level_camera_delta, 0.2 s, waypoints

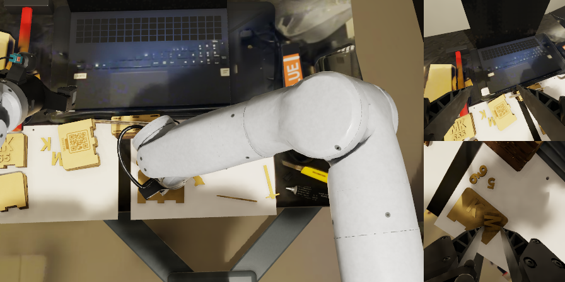R -75 1068 189, 0 100 -1, 79 1 61, 27. L -291 908 337, 16 83 53, 96 -2 -27, 83. Camera 1092, 0 97 25, 100 0 0

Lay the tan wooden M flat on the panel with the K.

R500506501501499500508
